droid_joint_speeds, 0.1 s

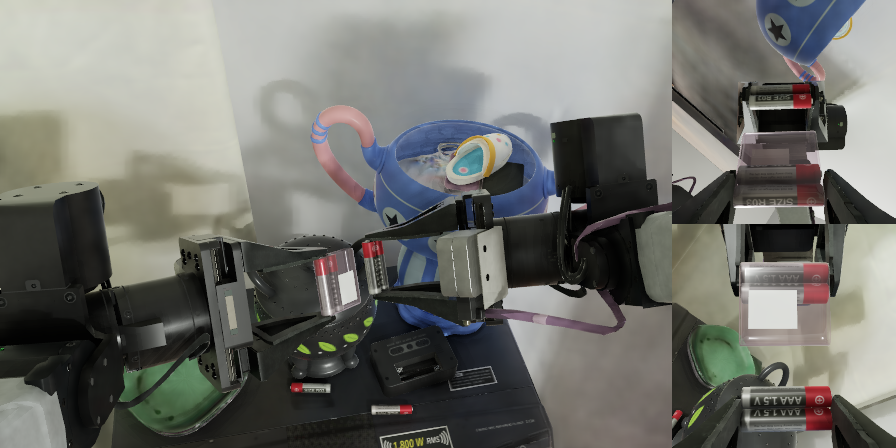R joints 5 90 38 10 -75 -90, 291 -14 235, 11 98 -17, 67 5 74, 44. L joints 0 62 27 2 66 -98, 251 46 265, 34 -91 -23, 66 6 75, 44. Camera -38 38 652, 67 -2 -74, -7 -100 -3

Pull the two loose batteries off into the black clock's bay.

[0.00, 0.00, 0.00, 0.00, 0.00, 0.00, 0.63, 0.00, 0.00, 0.00, 0.00, 0.00, 0.00, 0.63]
